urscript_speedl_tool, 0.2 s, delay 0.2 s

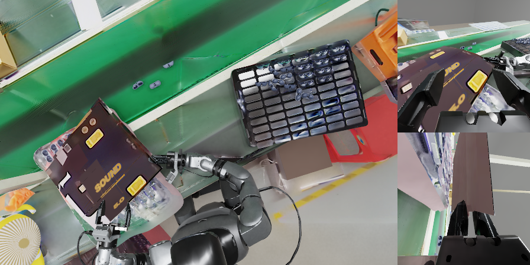R -211 928 -92, -99 -10 6, 10 -99 -10, 10. L -307 829 -238, 8 24 97, 100 -4 -7, 80. Camera 1032, -3 100 1, 100 3 0

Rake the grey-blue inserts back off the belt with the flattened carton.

speedl(in_tool([0.000, 0.002, 0.003, -0.02, 0.00, 0.00]), a=5) # right
rq_move(255) # right
speedl(in_tool([0.000, 0.000, 0.000, 0.00, 0.00, 0.00]), a=5) # left
rq_move(0) # left
